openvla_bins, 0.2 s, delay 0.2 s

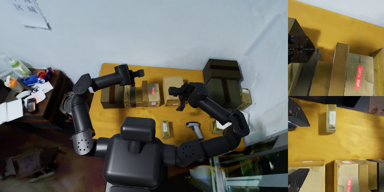R 235 61 1190, -21 50 84, -6 -87 50, 108. L -89 -102 1314, 7 15 99, 21 96 -17, 0. Camera 1259, 2 -48 -88

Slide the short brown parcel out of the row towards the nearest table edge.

130 128 128 130 128 130 255 137 124 135 125 125 137 0
